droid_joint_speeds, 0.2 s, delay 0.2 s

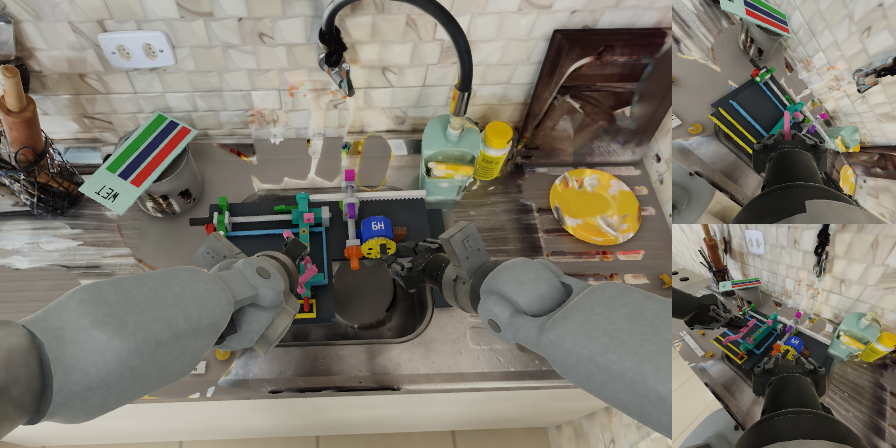R joints -90 -53 38 123 124 -4 0, 496 -168 176, 58 39 -72, 56 -83 1, 30. L joints -84 -91 121 -116 114 -17 -7, 502 -13 173, 59 -16 -79, 57 -62 55, 14. Camera 126 -62 952, 48 -2 -88, -4 -100 0

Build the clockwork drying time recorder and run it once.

[0.00, 0.00, 0.00, 0.00, 0.00, 0.00, 0.00, 0.70, 0.02, -0.06, -0.04, 0.08, 1.16, 0.40, -0.31, 1.00]
